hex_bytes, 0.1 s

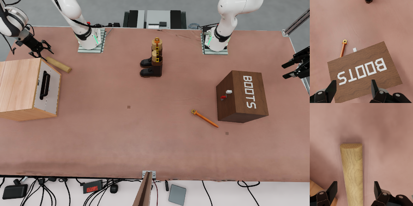R -811 873 675, 30 94 -16, 50 -1 86, 70. L 575 522 326, -40 92 -3, 39 20 90, 65. Camera 936, 0 95 32, 100 0 0

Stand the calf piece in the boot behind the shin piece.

80080080080080080033D800800800800800800449
